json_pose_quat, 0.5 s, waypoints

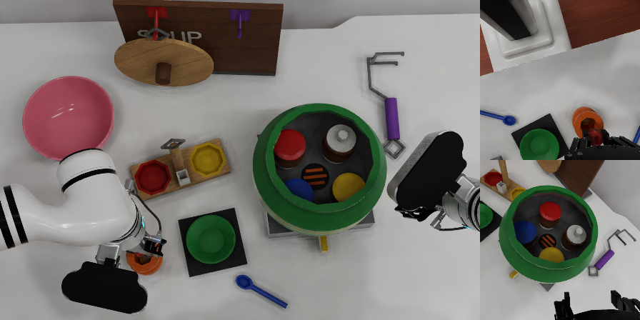R 339 -247 172, 41 13 -90, 73 -64 24, 61. L 276 154 96, 1 1 -100, 25 97 1, 23. Camera 99 11 1040, 31 -1 -95, -4 -100 0
{"right": {"position": [0.339, -0.247, 0.172], "rotation": [0.032, 0.881, 0.420, 0.216], "gripper": 0.061}, "left": {"position": [0.276, 0.154, 0.096], "rotation": [0.002, 0.129, 0.992, 0.004], "gripper": 0.023}}

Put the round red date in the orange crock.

{"right": {"position": [0.340, -0.247, 0.172], "gripper": 0.062}, "left": {"position": [0.275, 0.154, 0.080], "rotation": [0.001, 0.130, 0.991, 0.004], "gripper": 0.019}}
